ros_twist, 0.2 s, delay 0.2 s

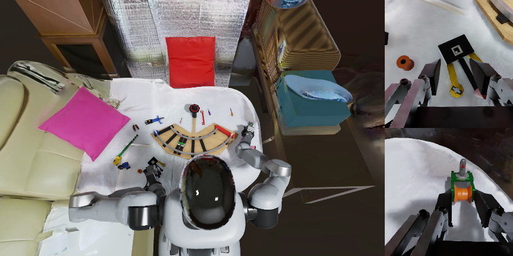R 651 -422 27, 82 -39 -43, -45 -89 -4, 30. L 328 299 86, 71 23 -67, 35 -93 5, 44. Camera -80 34 1396, 47 -1 -88, -2 -100 -1

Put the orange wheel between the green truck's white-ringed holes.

right_twist: {linear: {x: 0.000, y: 0.000, z: 0.000}, angular: {x: 0.00, y: 0.00, z: 0.00}}
right_gripper: {position: 0.000}
left_twist: {linear: {x: -0.029, y: 0.059, z: -0.030}, angular: {x: -0.01, y: -0.04, z: 0.42}}
left_gripper: {position: 0.044}
